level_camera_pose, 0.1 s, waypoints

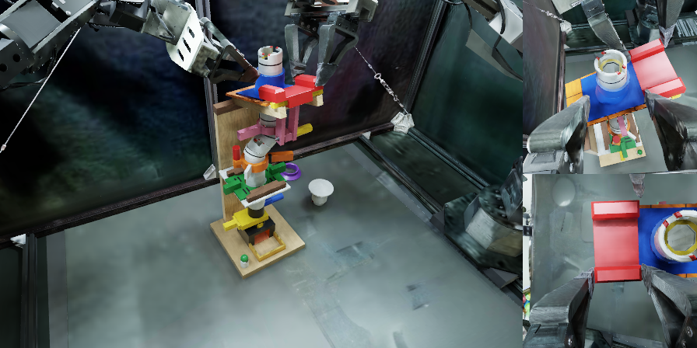R 71 245 481, -27 83 -48, -50 31 81, 45. L -22 233 492, 81 50 32, 37 0 -93, 57. Camera 633, 1 67 74, 100 -1 0
R518561370473583452450531581045 L494558373581550532537500407057

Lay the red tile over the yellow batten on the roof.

R518561370473583451450531581000 L495558373581550532537499407058
